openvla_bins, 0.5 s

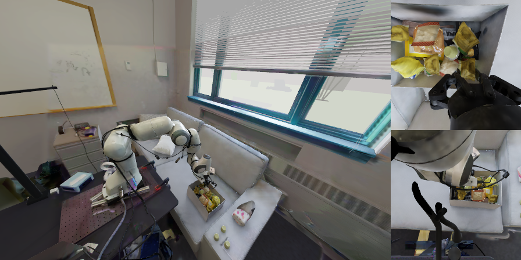R 78 531 1127, -7 89 45, -60 -40 69, 44. Camera 1075, 6 -89 -45

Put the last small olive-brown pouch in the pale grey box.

128 127 127 127 128 128 182
